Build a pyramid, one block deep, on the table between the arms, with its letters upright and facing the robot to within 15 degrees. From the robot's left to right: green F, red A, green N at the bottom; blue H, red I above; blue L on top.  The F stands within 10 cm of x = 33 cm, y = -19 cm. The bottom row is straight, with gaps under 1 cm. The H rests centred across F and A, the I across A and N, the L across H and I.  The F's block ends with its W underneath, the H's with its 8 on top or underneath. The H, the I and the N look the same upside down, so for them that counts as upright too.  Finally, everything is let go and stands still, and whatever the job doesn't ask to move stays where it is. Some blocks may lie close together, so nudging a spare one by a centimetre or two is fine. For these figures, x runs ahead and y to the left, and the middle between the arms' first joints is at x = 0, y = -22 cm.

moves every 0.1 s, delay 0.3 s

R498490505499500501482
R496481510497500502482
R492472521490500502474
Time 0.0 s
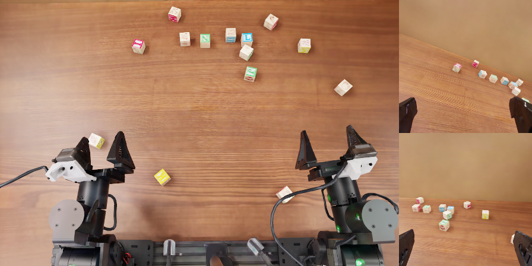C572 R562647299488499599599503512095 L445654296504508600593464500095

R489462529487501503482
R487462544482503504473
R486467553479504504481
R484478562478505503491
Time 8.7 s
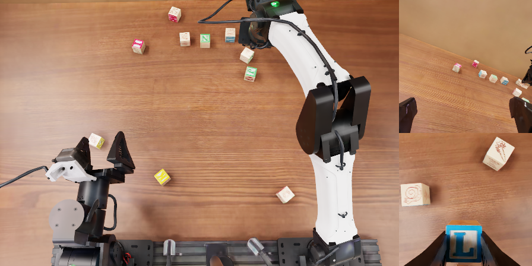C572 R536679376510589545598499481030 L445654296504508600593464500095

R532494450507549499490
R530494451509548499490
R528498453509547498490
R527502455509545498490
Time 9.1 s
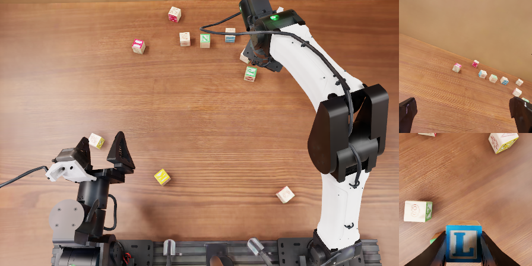C572 R544679358530589533581495441030 L445654296504508600593464500095

R521511465509538498490
R517518473509530498490
R512518485508520498490
R508518493507512497490
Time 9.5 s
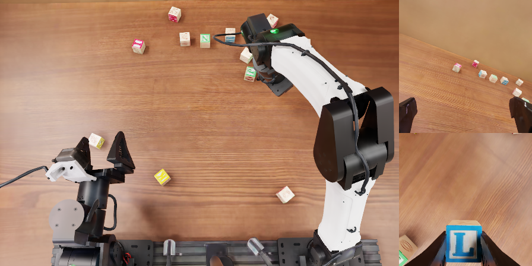C572 R553684343543589517548493413030 L445654296504509600593464500095

R506515498506507497490
R506516496503504496490
R506513495501503496490
R507509494500502495490
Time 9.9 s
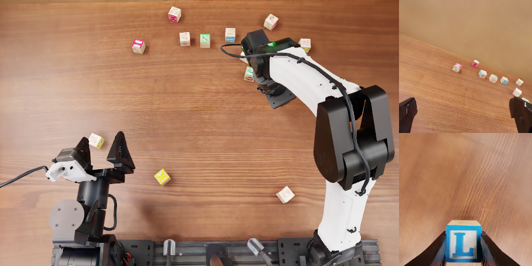C572 R555691339545588513531498405030 L445654296504509600593464500095

R507506494500502496490
R506505495500502496490
R506505495500502496490
R505504496500502496490
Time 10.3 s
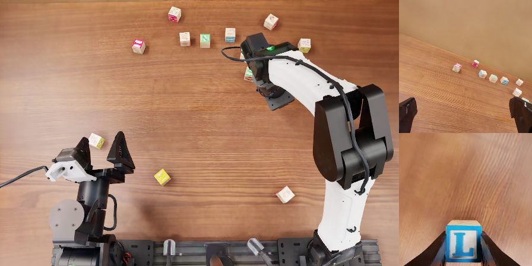C572 R555693339545588514530500405030 L445654296504509600593464500095

R505504496500502496490
R505504496500502496490
R505504496501501496490
R505504497501501496490
R505504496500501496490
R505504495499501497490
R505504496499501497490
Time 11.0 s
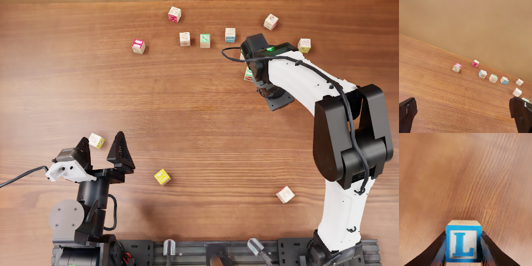C572 R555694339546588514529500404030 L445654296504509600593464500095

R504504496499501497490
R504504496500501497490
R504504496
R504504495499501497490
R504504495499501497490
R504504496
R504504496
R504504496
R504504496
R504504496
R504504496
R504504496
R504504496500501497535
R504504496500501497535
R504504496499501498527
R503503497
R502503497
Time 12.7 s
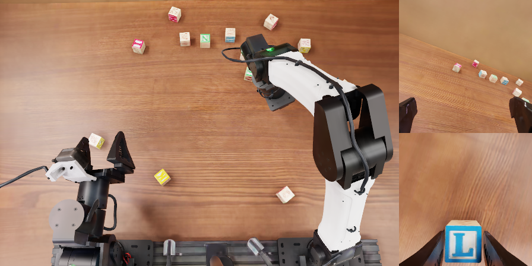C572 R556694338547587514528500404050 L445654296504509600593464500095

R502502497
R500480501502500500511
R497458504504499502511
R501438511508494499505
R504421522514489497500
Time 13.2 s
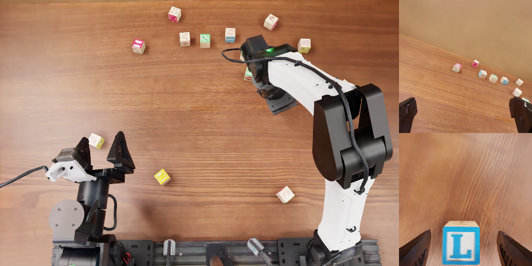C572 R556694338547587513528499404066 L445654296504509600593464500095

R512429527517478492500
R519445528518469487500
R525467523514464482500
R528481516508463478500
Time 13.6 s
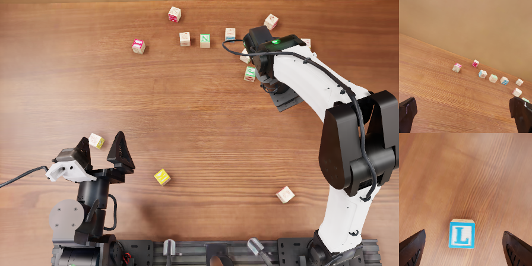C572 R556682340547586520534503406074 L445654296504509600593464500095

R526487516506462477500
R523489517506461477500
R519494520506460477500
R516501522506459477500
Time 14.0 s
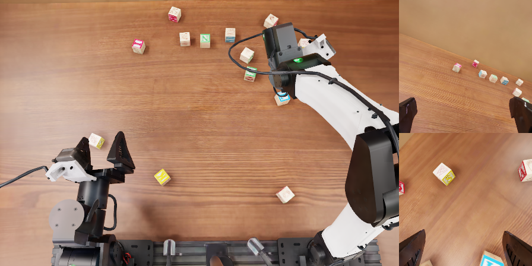C572 R562673352544571555562520424074 L445654296504509600593464500095

R512507525505459478500
R508513528505460479500
R500527526501467483500
R494536522498473487500
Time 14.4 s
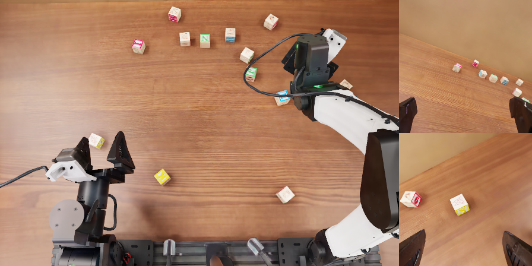C572 R571671361534551579587516453074 L445654296504509600593464500095

R490531517498481492500
R490519518500487496500
R493501516503492498500
R495490513505494499500
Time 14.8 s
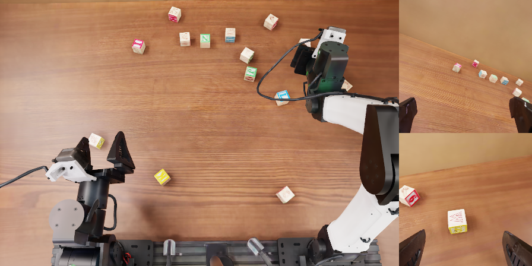C572 R575680369519545587597503478074 L445654296504509600593464500095

R497487510505496499500
R497488508504497500500
R497489508503497500500
R498489508503497500500
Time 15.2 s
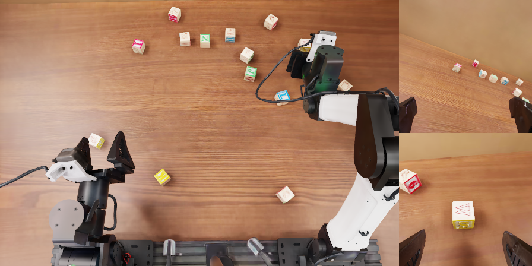C572 R574686371514546588599501484074 L445654296504509600593464500095

R497489508503497500500
R498490507503497500500
R498490507503498500500
R498490506503498500500
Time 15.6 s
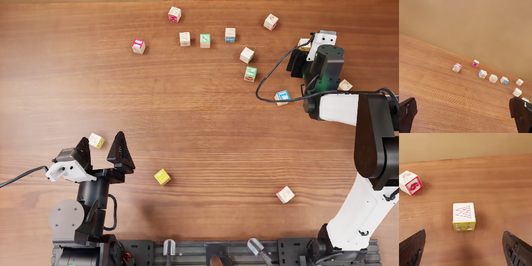C572 R573685372513545588599501485074 L445654296504509600593464500095

R498490506503498500500
R498490507503498500500
R498490507503498500500
R498491506503498500500
R498490506503498500500
R498491506503497500500
R498490506503497500500
R498491506503498500500
R498491506503498500500
R498490506503498500500
R497491506503498500500
R497490506503498500500
R498490506503498500500
R497491506503497500500
R497490507503497500500
R498493505502498500500
R500497502501500500500
R501500500
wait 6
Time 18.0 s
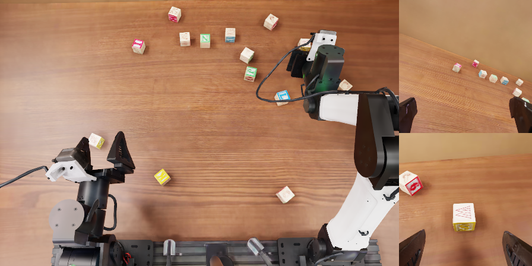C572 R574685372513545588599501485074 L445654296504509600593464500095

R499501499
R499501499
R499501499
R499501499
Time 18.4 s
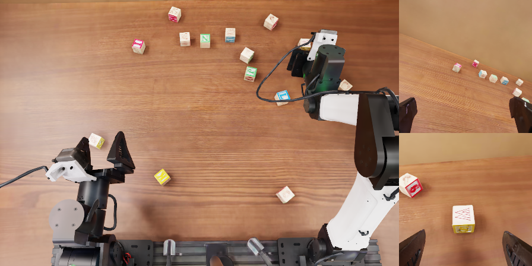C572 R574685372513544589599501485074 L445654296504509600593464500095

R499501499
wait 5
R500504510500497500500
R502509520501495500500
R502513527502494499500
R501509531504494499500
R498505527504495499500
R498503523504496499500
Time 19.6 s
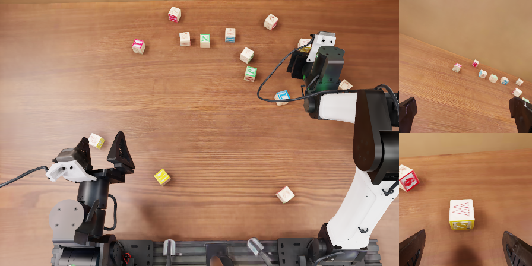C572 R575690373511546588599501487074 L445654296504509600593464500095

R498497517503497499500
R499493513503498499500
R499490510503499499500
R499491509
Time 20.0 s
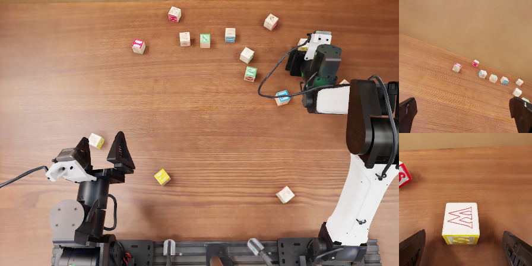C572 R575696379508546589600501490074 L445654296504509600593464500095

R499492509
R499492509
R500491509
R500491509
R500490509
R499491509
R499490509
R500491509
R500491509
R499491509
R499490509
R499491509
R499491509
R500490509
R500490509
R499490509
R499491509
R500491509
R500491509
R499490509
R499491509
R499491509
R500491509
R499491509
R499490509
R500491509
R500491509
R499490509
R500491509
R500491509
R499491509
R499490509
R500491509
R500490509
R499491509
R499491509
R500490509
R500491509
R499491509
R499490509
R499491509
R500491509
R499491509
R499490509
R500491509
R500490509
R499491509
R499490509
R500490509
R500493507
R500498502501500500500
R500500500
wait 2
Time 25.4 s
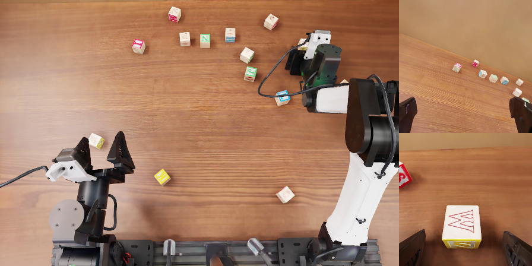C572 R575696380507545589600501491074 L445654296504509600593464500095

R500502499
hold
hold
hold
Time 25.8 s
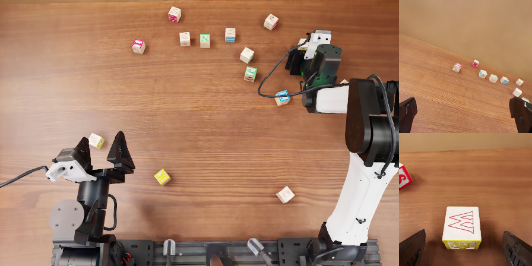C572 R575696380507544589600501491074 L445654296504509600593464500095

hold
R499497505
R499492509502499500500
R499491509
R499490510
R500490510
R500490509
R500490509
R500490509
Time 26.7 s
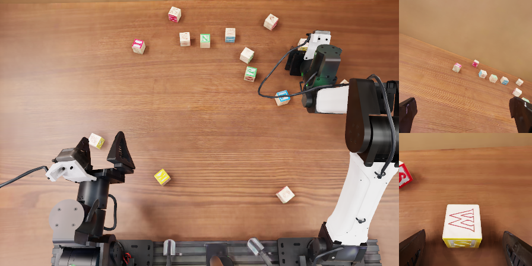C572 R575696380507545589600501492074 L445654296504509600593464500095

R500490509
R500490509
R500490509
R500492507
R500496503
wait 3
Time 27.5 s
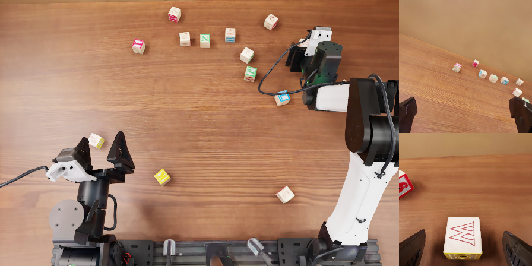C572 R575694382507543590600502492074 L445654296504509600593464500095

R500499501500500499460
R500499501500500499460
R500499501500500499460
R500499501500500500465
R500499501500500500472
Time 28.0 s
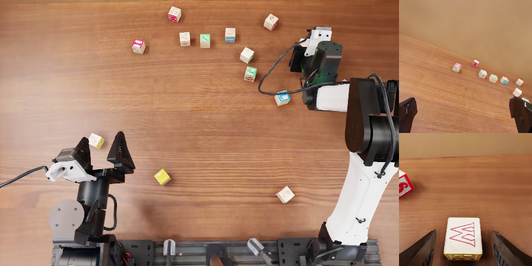C572 R575694382507543590600501492044 L445654296504509600593464500095

R500499501500500500472
R500499501500500500472
R500476502502500500490
R500453502503500500490
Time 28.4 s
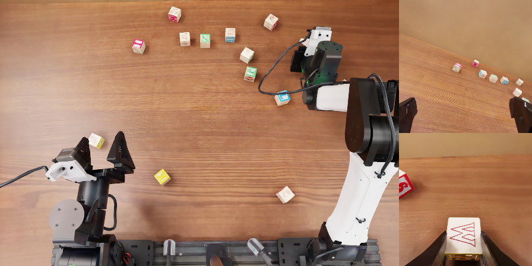C572 R575694382507543590600501492029 L445654296504509600593464500095

R487440496501500507490
R474427493501499514490
R459431486497500523490
R445442481493500531490
R436455478489502535490
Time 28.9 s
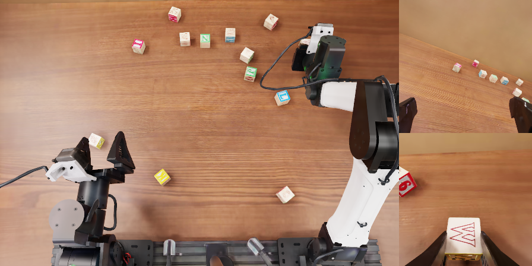C572 R574690379506550586600503492029 L445654296504509600593464500095

R436462476486505537490
R436466476483509536490
R437466476482511535490
R437476476478514532490
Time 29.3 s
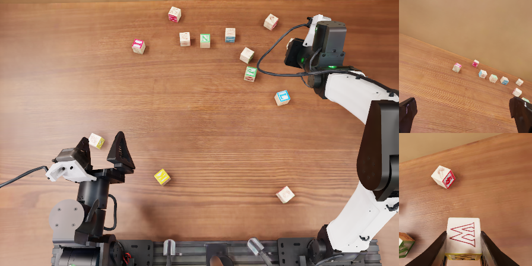C572 R560680370492566575596526487029 L445654296504509600593464500095

R437487474474516529490
R437489474473518526490
R437494474471519524490
R439501472468521520490
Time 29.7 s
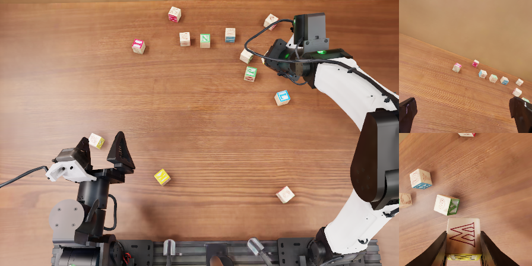C572 R542678359476581553582546466029 L445654296504509600593464500095

R440503472466522517490
R440504473466524513490
R440505473466525511490
R442509474467525507490
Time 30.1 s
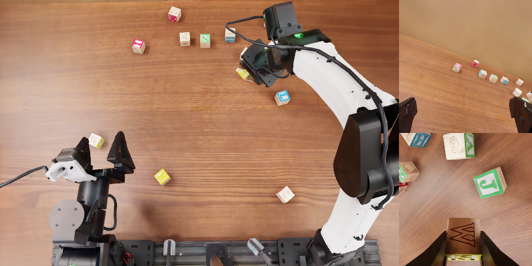C572 R523677349466590528564543437029 L445654296504509600593464500095

R444513474467525504490
R454520479473522502490
R463525483478518501490
R478526488486513500490
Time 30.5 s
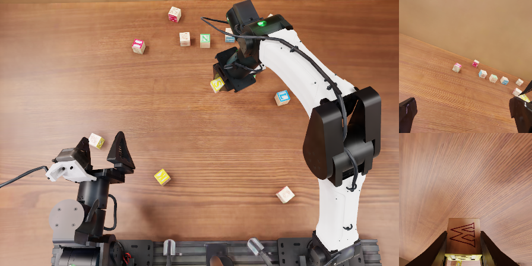C572 R506680341463593501546519413029 L445654296504509600593464500095

R488526493492508500490
R493522494496505500490
R496523491497502499490
R498520488495501498490
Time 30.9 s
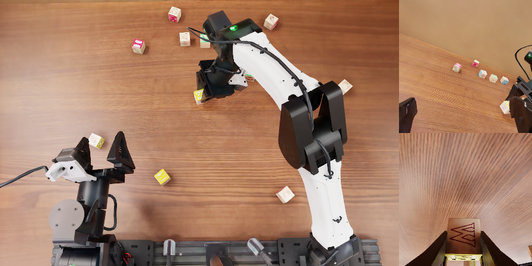C572 R496688337461591488531500405029 L445654296504509600593464500095

R498515489496501498490
R497511490496501499490
R497509490497500499490
R497508490497500499490
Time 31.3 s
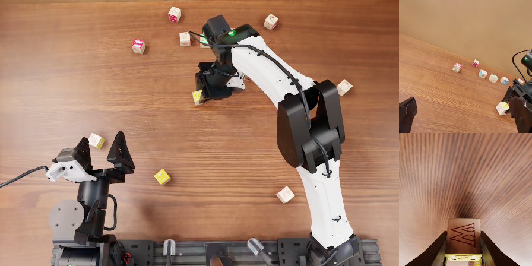C572 R496692338460591489529500404029 L445654296504509600593464500095

R498508490497500499490
R498508490497500499490
R497508490497500499490
R497508491497500499490
R497508491497500499490
R497508491497500499490
R497508491497500499490
R497508491497500499490
R498508491497500499490
R498506493
R499503497
hold
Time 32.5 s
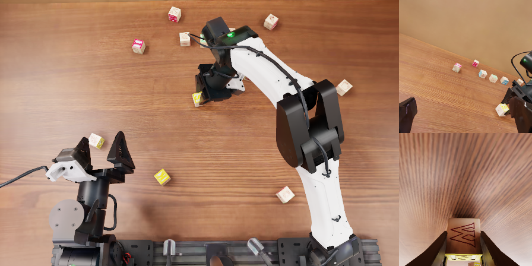C572 R496693337461591487528499404029 L445654296504509600593464500095

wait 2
R499501499500500500536 L507499504499501501492
R499501499500500500536 L513498507498503503492
R500501499500500500527 L522500515494509508489
L525500520492513513493
